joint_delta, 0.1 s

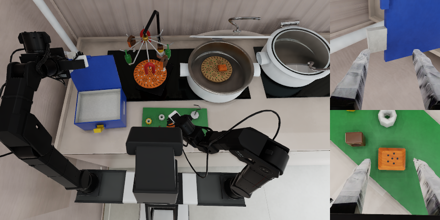R joints 55 99 -36 -19 -14 6, 243 -52 65, 51 44 -74, 66 -75 1, 58. L joints 5 100 -109 48 -1 88, 427 362 289, 70 7 -72, -71 -9 -70, 54. Camera 9 -31 844, 37 2 -93, 3 -100 -1

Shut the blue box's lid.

R500500500500500500501 L499501504497507498499
